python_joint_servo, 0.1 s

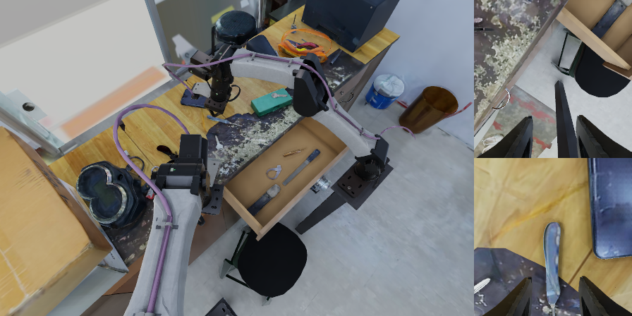R joints 21 150 140 -69 -1 -8, 507 -136 58, 16 9 -98, 49 -87 0, 34. L joints -43 92 76 -65 2 8, 233 120 164, 10 -13 -99, -78 -62 0, 31. Camera 44 180 764, 34 -30 -89, -67 -74 0
right.servo_j([0.374, 2.625, 2.451, -1.210, -0.022, -0.139])
right.gripper.move(0.034)
left.servo_j([-0.747, 1.610, 1.328, -1.129, 0.026, 0.148])
left.gripper.move(0.031)

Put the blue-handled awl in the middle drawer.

right.servo_j([0.377, 2.640, 2.374, -1.083, -0.025, -0.128])
